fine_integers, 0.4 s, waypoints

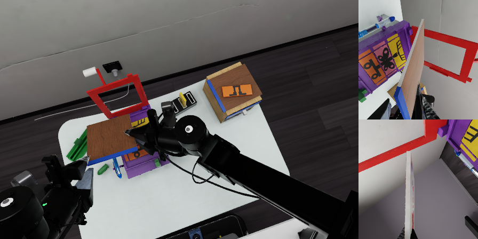R 435 73 237, 50 82 -28, -57 7 -82, 4. L 384 174 296, 60 -38 -71, 72 -14 68, 30. Camera 303 -3 807, 21 -9 -97, -34 -94 1
43455,7300,23667,-15767,9672,93,352,38441,17416,29615,19216,14220,3567,3037

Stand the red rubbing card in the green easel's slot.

43234,9719,23423,-15905,11963,1420,0,38347,17090,29781,18765,14556,3194,3152
